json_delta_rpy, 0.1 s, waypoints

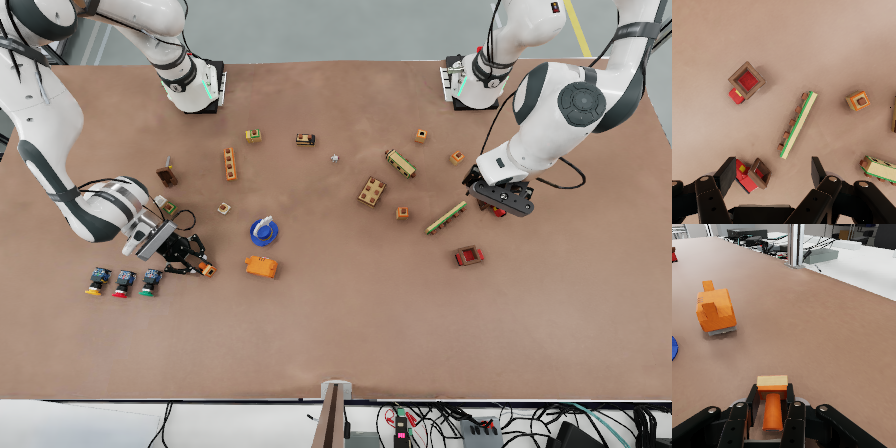R 643 -396 16, 47 70 -53, 83 -55 0, 31. L 502 391 204, 0 0 -100, -48 -88 0, 78. Camera 826 28 928, -33 -2 -94, 0 100 -2

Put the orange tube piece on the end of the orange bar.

{"right": {"position": {"x": 0.5, "y": -0.5, "z": -7.1}, "rotation": {"roll": 0.1, "pitch": 0.1, "yaw": 0.1}, "grip": 0.00}, "left": {"position": {"x": -0.4, "y": -0.6, "z": 0.1}, "rotation": {"roll": -0.1, "pitch": 0.3, "yaw": 0.0}}}
